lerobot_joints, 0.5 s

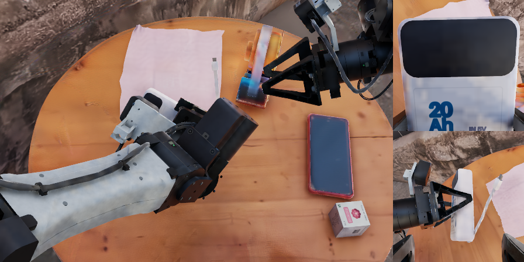R joints -2 133 123 -79 -68 -58, 458 -169 199, 4 93 -37, 85 -22 -47, 74. L joints -49 129 96 -18 -42 -98, 443 -29 92, 81 10 -58, 54 -48 69, 69. Camera 8 0 707, 57 -8 -82, -5 -100 7
{"right_j1.pos": -2.0, "right_j2.pos": 133.1, "right_j3.pos": 122.9, "right_j4.pos": -79.1, "right_j5.pos": -68.3, "right_j6.pos": -58.4, "right_grip.pos": 75, "left_j1.pos": -49.3, "left_j2.pos": 128.8, "left_j3.pos": 95.6, "left_j4.pos": -18.4, "left_j5.pos": -42.5, "left_j6.pos": -97.8, "left_grip.pos": 70}

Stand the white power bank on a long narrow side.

{"right_j1.pos": -1.6, "right_j2.pos": 134.1, "right_j3.pos": 123.7, "right_j4.pos": -81.5, "right_j5.pos": -70.6, "right_j6.pos": -59.5, "right_grip.pos": 74, "left_j1.pos": -50.1, "left_j2.pos": 126.3, "left_j3.pos": 95.3, "left_j4.pos": -14.7, "left_j5.pos": -45.2, "left_j6.pos": -100.2, "left_grip.pos": 28}
